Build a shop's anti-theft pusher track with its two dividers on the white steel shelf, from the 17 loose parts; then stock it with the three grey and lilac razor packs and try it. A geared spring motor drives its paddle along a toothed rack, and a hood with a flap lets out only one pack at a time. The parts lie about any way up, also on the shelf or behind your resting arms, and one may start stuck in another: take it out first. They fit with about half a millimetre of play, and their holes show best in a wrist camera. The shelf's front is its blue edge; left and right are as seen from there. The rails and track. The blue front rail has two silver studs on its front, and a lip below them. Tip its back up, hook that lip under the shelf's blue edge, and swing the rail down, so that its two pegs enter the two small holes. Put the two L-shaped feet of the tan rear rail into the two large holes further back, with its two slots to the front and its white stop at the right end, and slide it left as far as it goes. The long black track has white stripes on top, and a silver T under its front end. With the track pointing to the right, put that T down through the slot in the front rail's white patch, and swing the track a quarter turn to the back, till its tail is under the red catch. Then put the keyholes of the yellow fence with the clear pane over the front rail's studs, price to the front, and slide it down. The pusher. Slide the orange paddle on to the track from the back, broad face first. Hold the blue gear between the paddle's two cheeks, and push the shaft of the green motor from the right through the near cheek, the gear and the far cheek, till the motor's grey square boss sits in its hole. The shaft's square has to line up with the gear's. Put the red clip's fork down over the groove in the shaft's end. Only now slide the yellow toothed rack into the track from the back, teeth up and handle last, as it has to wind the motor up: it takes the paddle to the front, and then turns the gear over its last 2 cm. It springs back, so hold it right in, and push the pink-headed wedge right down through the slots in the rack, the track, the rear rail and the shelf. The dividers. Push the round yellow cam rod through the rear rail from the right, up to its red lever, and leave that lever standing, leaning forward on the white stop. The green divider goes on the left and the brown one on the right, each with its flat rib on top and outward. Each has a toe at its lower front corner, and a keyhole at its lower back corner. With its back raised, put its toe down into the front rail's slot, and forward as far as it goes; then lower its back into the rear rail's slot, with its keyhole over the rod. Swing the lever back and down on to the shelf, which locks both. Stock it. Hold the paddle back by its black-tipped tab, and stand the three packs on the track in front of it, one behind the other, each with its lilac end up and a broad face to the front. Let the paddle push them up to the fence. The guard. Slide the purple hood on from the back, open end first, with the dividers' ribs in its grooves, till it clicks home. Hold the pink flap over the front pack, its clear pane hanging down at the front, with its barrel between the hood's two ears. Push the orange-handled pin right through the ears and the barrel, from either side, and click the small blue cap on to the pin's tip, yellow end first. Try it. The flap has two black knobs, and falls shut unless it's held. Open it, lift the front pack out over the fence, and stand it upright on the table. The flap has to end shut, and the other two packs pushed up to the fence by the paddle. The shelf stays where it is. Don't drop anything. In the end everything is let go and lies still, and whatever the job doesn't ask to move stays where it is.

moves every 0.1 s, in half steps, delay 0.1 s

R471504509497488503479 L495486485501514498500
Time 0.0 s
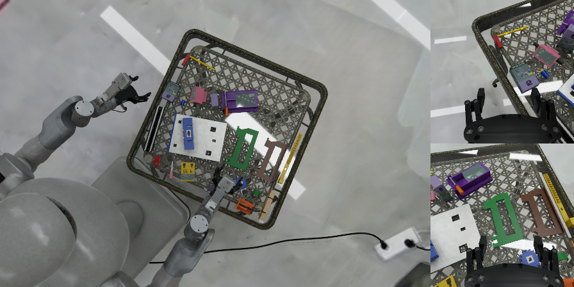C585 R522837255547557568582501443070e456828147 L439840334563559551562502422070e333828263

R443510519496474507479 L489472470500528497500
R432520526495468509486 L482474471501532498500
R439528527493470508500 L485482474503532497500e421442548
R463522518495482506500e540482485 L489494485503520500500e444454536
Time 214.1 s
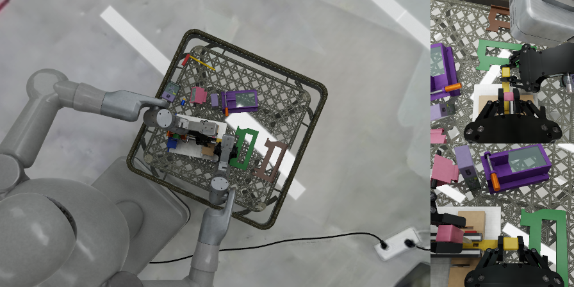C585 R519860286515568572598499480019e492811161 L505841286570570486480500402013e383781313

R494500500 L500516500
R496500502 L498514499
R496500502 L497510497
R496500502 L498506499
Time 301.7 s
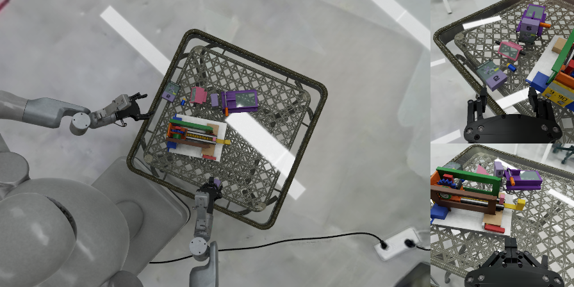C585 R505840248509544589599487497000e495771121 L445846318577549542547501412062e324782308

R524462460491466508500 L523542498497466500500
R526460461492468506500 L525540498497466500500e563580491
R523462462492468509500 L524540500497466500500e564580484
R523466464492470509500 L521540497497468500500
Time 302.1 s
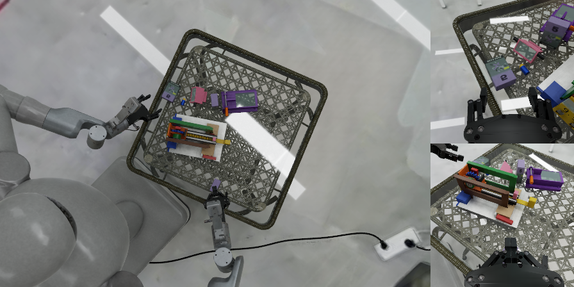C585 R506834241485549586598495521000e494763119 L448853320565549558566501425062e335793308

R521478479495482503500 L514526496497482500500
R514490496 L515522498498482499500
L510526506500476500500
L515526498497480500500
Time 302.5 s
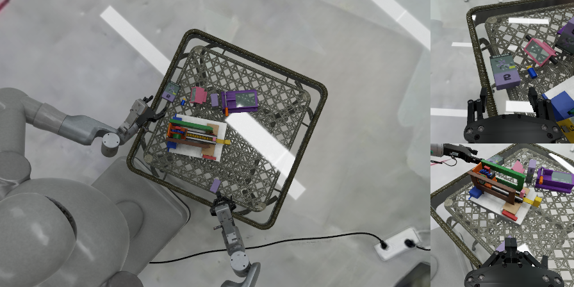C585 R509830237474551582595498531000e494762119 L451858321554549568578501438062e344803306

L510514498500488500500e517534475
L506512500500490500500e511534472
L501520498497488500500
L506518500497488500500
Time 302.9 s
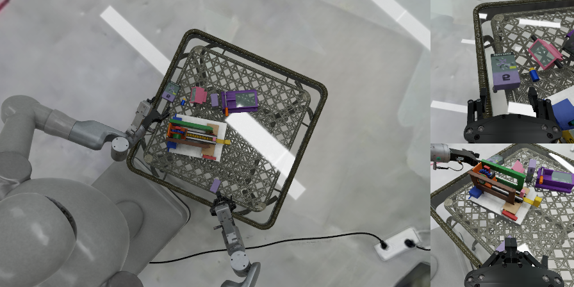C585 R509830237474551582595498531000e494763119 L453861322547549573584501446062e350810301

L507516501500488500500
L504516501500486500500e518532470
L506514500499488502500e513532466
L501514496497494500500
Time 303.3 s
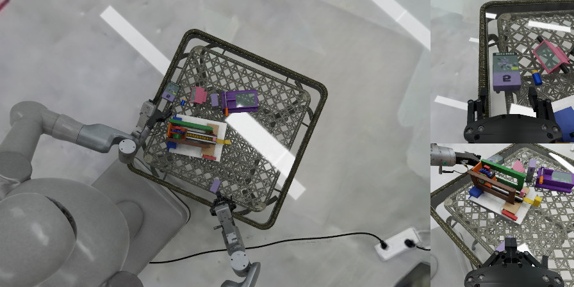C585 R509830237474551582595498531000e494763119 L455863323540549577589501454062e354814298

L498506496
L497504497
hold
hold
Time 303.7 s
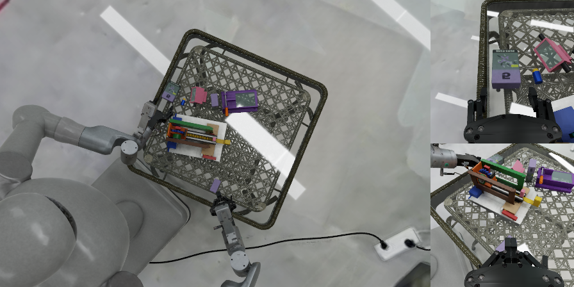C585 R509830237474551582595498531000e494763119 L455864322539550578589500455062e355816295

L502510513
L507516522
L507512519
L508508515e498514485
L508510515e496516480
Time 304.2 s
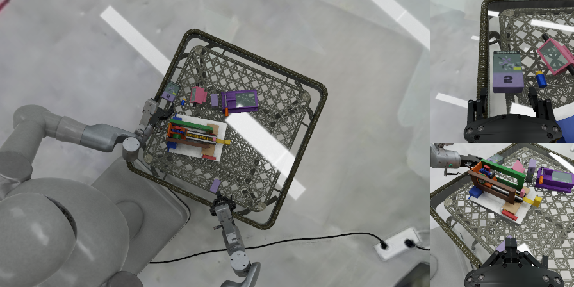C585 R509830237474551582595498531000e494763119 L457866326540549578589500454062e356817295

L501514508
L502510507
L506508508
L506508511e499512486
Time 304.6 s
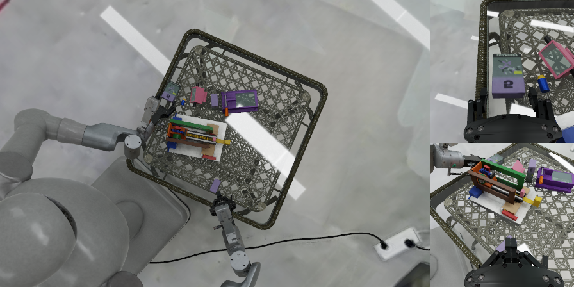C585 R509830237474551582595498531000e494763119 L457868328539550578589500455062e355818293

L505504510e496514483
L500510503
L502508504
L503504503500500500460
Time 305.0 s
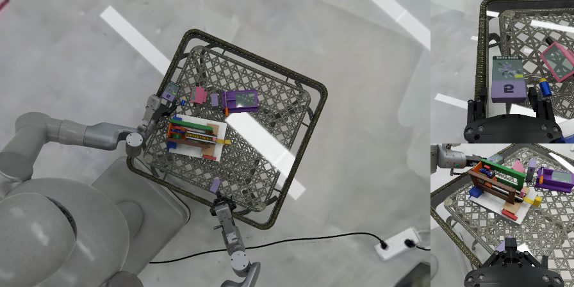C585 R509830237474551582595498531000e494763119 L458869330539550578589500455062e356820291

L502502501500500500460
L500500500498500499460
L500500500498500499460
L500500500500500500460
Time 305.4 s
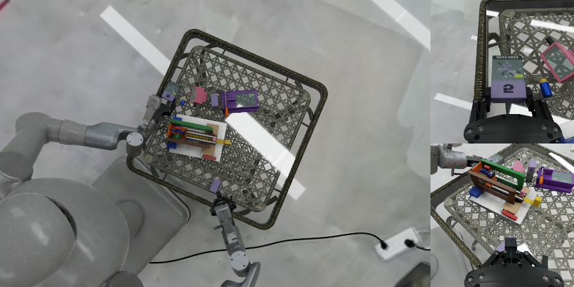C585 R509830237474551582595498531000e494763119 L458869330539550577589500455050e356820291

L500500500500500500460
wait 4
R490498518495490493537 L498470499500504500490
R478496534488478487537 L495440496500508500490
R481486537494482489529 L496442502
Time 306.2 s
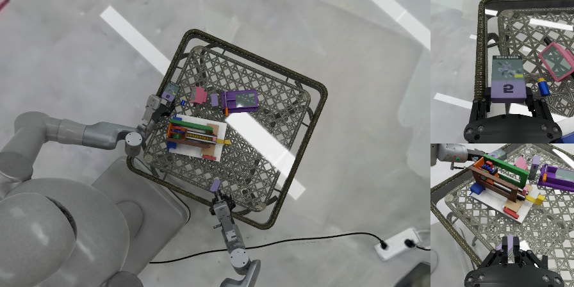C585 R507831240470557576592496539028e495766121 L458864329541550576588500452050e353818292

R482492545494480489509 L488450495501518498490e451486508
R474506551486474485500 L481448486500534500490e422472517
R466502569488470484500 L469454484500536500490
R468500570489470482500 L469460484502536501490
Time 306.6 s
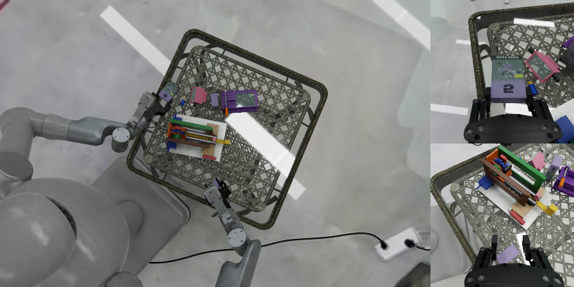C585 R502832249464567565583491555036e500777132 L456854326556550566577499436050e341812296

R465504570488470484500 L471464485502538501490
R465506570486468483500 L469464486503538500490
R465508570486468483500 L468466488503538503490
R465508570486470483500 L468470485503538503490
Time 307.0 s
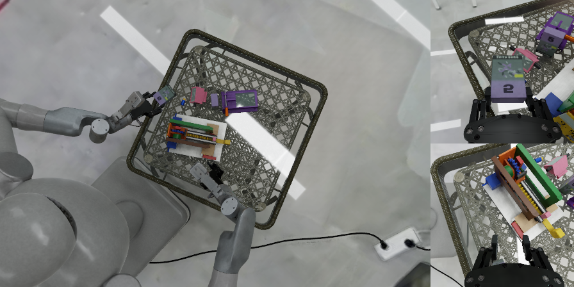C585 R496835262461579548568489573036e506784152 L451847322573550547555499417050e326798301

R465510568485470484500 L471468488503536500490
R465512568485468484500 L471468488503536500490
R466512569486468483500e507460620 L471468491503536500490
R465512568485468481500e498450621 L471468491503536500490
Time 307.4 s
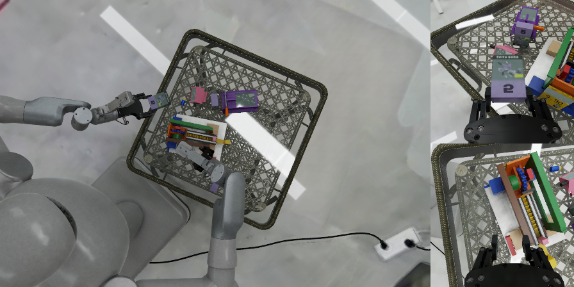C585 R490838273462587532552491585036e508784172 L447842317582549528533499406050e317785303

R483504541492482488500 L482482500503520503490
R482506542492480488500 L483484501503520503490
R478518550486474485500e474460600 L481476486501532498490
R474508541491480489500e480456578 L483482501503520500490
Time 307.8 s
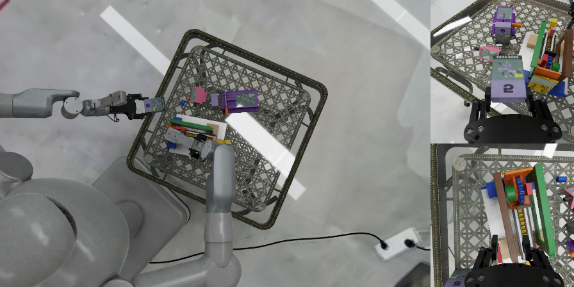C585 R486841282467592518536494593036e507777190 L443838314586549510512499401050e312776302

R484504537491484489500 L483486501502518501490
R486510538489482488500 L485482490500524500490
R473512543491480489500 L483482498503522500490
R487506524495490493500e475468544 L490490502503510500490
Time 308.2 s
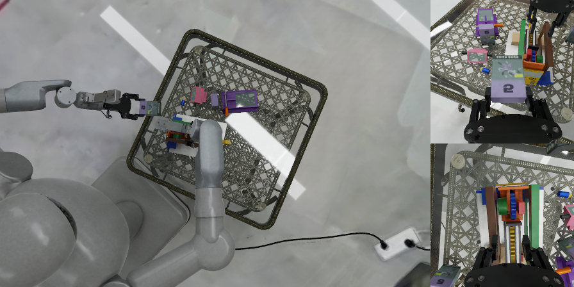C585 R482843291473596507523499597036e501771206 L439835312587549495495499400050e310771301

R496500507 L490488499503514500490
R506498500 L487484491501524498490
L486482498501522498490
Re499472504 L490490502502510501490
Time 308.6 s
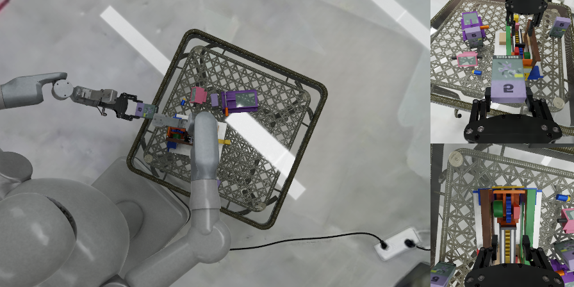C585 R481843292475597505520500598036e498767210 L437832310586549484481500402050e310769301

Re498466506 L493490502503510500490
R506500500 L491490495501514498490
L491490498501514498490
L493490496500514500490
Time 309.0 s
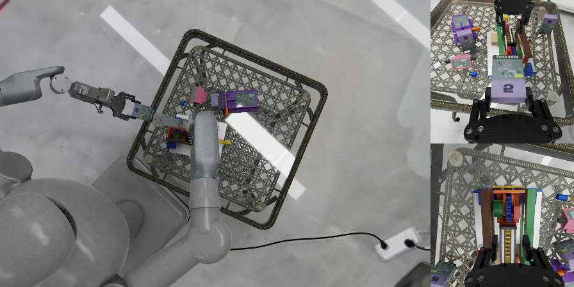C585 R481843292475597505520500598036e498762211 L434830308583549475471500404050e310769301

Re496476505 L494488498500514500490
Re495470506 L496492499501508498490
R506498500 L499496502
hold
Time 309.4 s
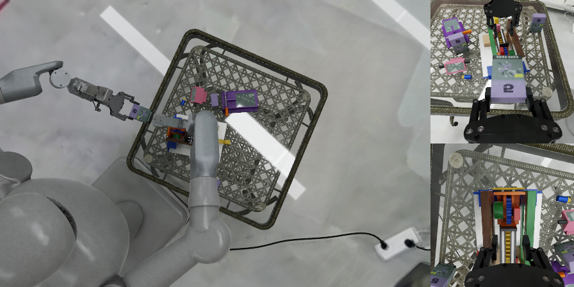C585 R481843292475597505520500598036e498760212 L434829308582549470465501406050e310769301

hold
hold
hold
hold
